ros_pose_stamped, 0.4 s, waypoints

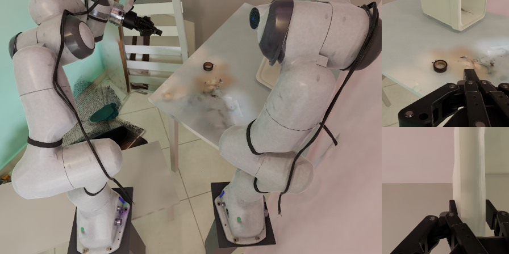R 599 -608 396, 38 -91 -17, -12 13 -98, 39. L 719 36 240, -6 -91 -42, -100 7 0, 1. Camera -300 -9 916, 58 -7 -81, -7 -100 4
right_pose: {position: {x: 0.5993, y: -0.6081, z: 0.3961}, orientation: {x: -0.172, y: 0.744, z: -0.636, w: 0.109}}
right_gripper: {position: 0.0391}
left_pose: {position: {x: 0.7193, y: 0.0362, z: 0.2404}, orientation: {x: 0.574, y: -0.616, z: 0.368, w: 0.395}}
left_gripper: {position: 0.0005}

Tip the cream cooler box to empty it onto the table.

right_pose: {position: {x: 0.5860, y: -0.5918, z: 0.3676}, orientation: {x: -0.172, y: 0.748, z: -0.632, w: 0.105}}
right_gripper: {position: 0.0009}
left_pose: {position: {x: 0.7197, y: 0.0365, z: 0.2406}, orientation: {x: 0.573, y: -0.617, z: 0.366, w: 0.396}}
left_gripper: {position: 0.0000}
